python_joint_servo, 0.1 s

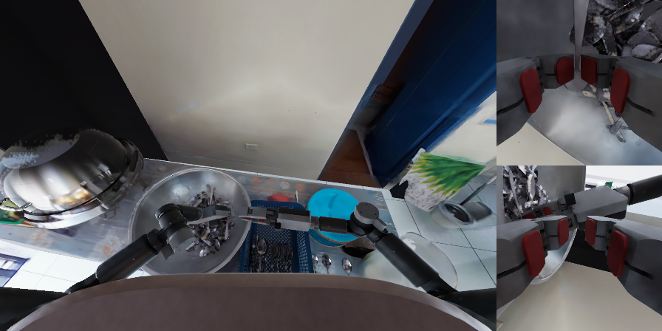R joints -92 89 -114 81 85 -53 -14, 363 29 230, 21 96 -19, -9 21 97, 31. L joints -88 -101 141 -88 12 68 120, 425 102 58, 34 -33 -88, -5 93 -36, 9. Torso joints 223. Base. Head 0 50. Camera 78 0 888, 63 0 -77, 0 -100 0
right.servo_j([-1.601, 1.545, -1.995, 1.421, 1.485, -0.917, -0.252])
right.gripper.move(0.031)
left.servo_j([-1.544, -1.757, 2.468, -1.540, 0.204, 1.184, 2.095])
left.gripper.move(0.009)
torso.move(0.223)
base.move(0.000, 0.000, 0.000)
head.move(0.000, 0.878)

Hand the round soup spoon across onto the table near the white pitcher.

right.gripper.move(0.030)
left.servo_j([-1.548, -1.752, 2.473, -1.588, 0.196, 1.230, 2.099])
left.gripper.move(0.007)
